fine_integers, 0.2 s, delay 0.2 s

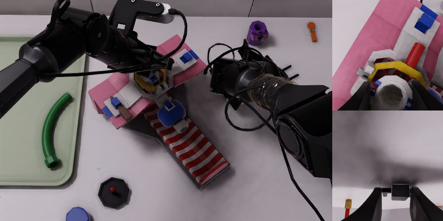R 464 -240 19, 39 -63 -67, 84 54 -2, 24. L 401 52 167, 30 -34 -89, -35 -91 23, 34. Camera -28 -8 864, 43 2 -90, 2 -100 -1
46424,-24034,1925,11189,20781,-5223,2378,40053,5208,16738,27624,-4465,5184,3373

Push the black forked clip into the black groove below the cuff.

46761,-24399,1855,11403,20649,-5129,2456,40055,5205,16739,27619,-4464,5198,2344
